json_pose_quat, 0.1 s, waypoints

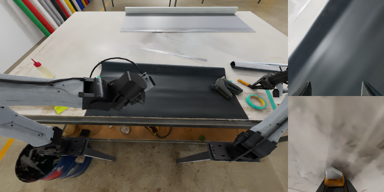R 386 -700 16, 25 24 -94, -67 74 1, 17. L 239 47 180, 80 -27 -54, -58 -57 -58, 50. Camera -75 4 557, 56 3 -83, 3 -100 -1
{"right": {"position": [0.386, -0.700, 0.016], "rotation": [0.162, -0.356, 0.918, 0.067], "gripper": 0.017}, "left": {"position": [0.239, 0.047, 0.180], "rotation": [0.105, -0.751, 0.452, -0.469], "gripper": 0.050}}

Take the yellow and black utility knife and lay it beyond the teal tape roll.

{"right": {"rotation": [0.163, -0.356, 0.918, 0.067], "gripper": 0.040}, "left": {"position": [0.238, 0.046, 0.181], "rotation": [0.100, -0.752, 0.452, -0.469]}}
